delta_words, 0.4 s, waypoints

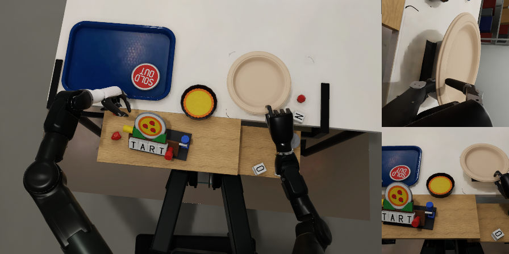R 259 1136 327, -25 47 84, -13 -88 45, 2, tips 0 109 179, 2 128 175, -8 100 123, -30 101 120, -51 110 120. L -214 1102 292, 64 61 -47, 14 51 85, 18, tips 12 113 182, 12 147 184, 14 106 127, 37 110 123, 59 116 121. Camera 1233, 0 98 22, 100 0 0

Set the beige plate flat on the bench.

R left 42 down 8 near 112 ccw 15 close 2t500500500r500500500 L left 18 up 6 away 4 tipaway 17 cw 6 tipleft 11 open 7t500500500r500500500
